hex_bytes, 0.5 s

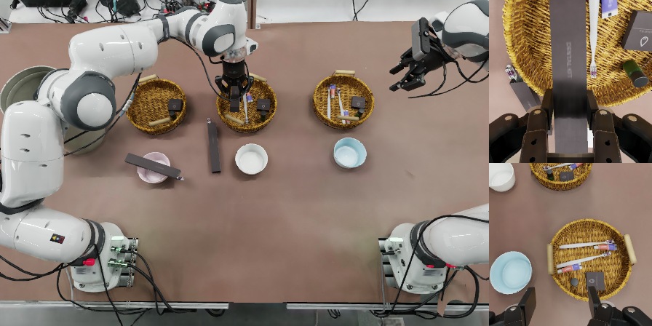R 468 783 575, -41 91 6, 16 0 99, 60. L -43 937 612, 1 96 -29, 100 -1 -2, 35. Camera 1054, -1 94 35, 100 1 0

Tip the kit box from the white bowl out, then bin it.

8008008008008008004FA8048018147FF809807FFA
